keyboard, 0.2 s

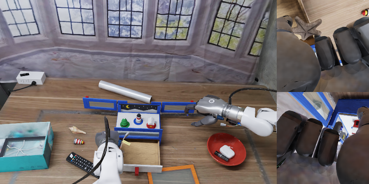R 246 766 646, -34 91 23, 47 37 -80, 33, tips -50 -139 237, -46 -183 236, -17 -140 136, 2 -141 135, 18 -144 125. L -68 840 529, -1 100 1, -49 -2 87, 51, tips -65 135 229, -65 199 229, -28 144 137, -6 148 132, 11 151 128. Camera 918, 2 69 72, 100 -3 0

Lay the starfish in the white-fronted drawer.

R> z3 L> d15 f2 w3 x7
